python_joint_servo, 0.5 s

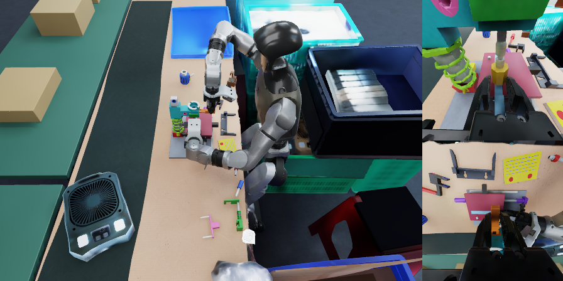R joints -118 -48 96 -16 14 -10 72, 222 -30 157, 3 0 -100, 4 100 0, 13. L joints -49 35 -47 29 -32 -8 -60, 289 -19 67, -1 -93 -35, -100 3 -4, 24. Camera 260 737 948, -3 -61 -79, -100 5 0
right.servo_j([-2.064, -0.838, 1.672, -0.280, 0.252, -0.182, 1.248])
right.gripper.move(0.013)
left.servo_j([-0.858, 0.613, -0.828, 0.510, -0.567, -0.142, -1.043])
left.gripper.move(0.024)

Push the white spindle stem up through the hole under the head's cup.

right.gripper.move(0.000)
left.servo_j([-0.848, 0.523, -0.808, 0.649, -0.570, -0.269, -1.077])
left.gripper.move(0.000)
